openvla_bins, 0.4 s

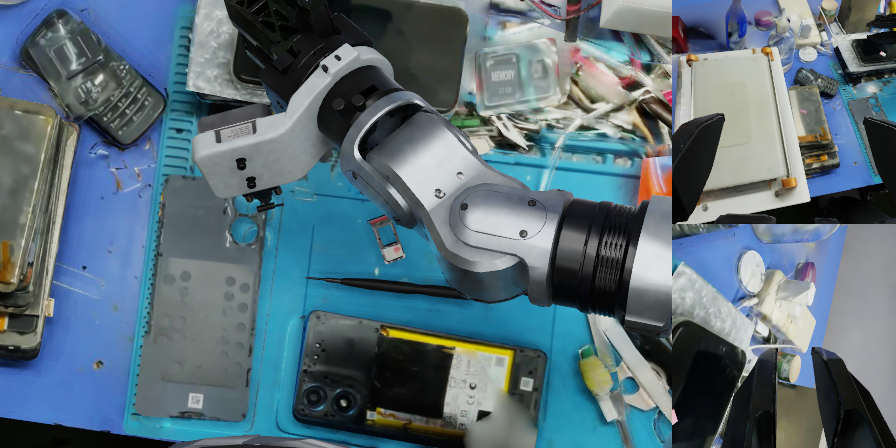R -56 -131 766, -62 -60 52, -20 -51 -83, 19. L -299 43 583, 28 -70 65, 94 34 -4, 82. Camera 860, 1 -9 -100

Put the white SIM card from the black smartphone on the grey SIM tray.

141 117 130 85 78 191 62 128 128 128 128 128 128 255
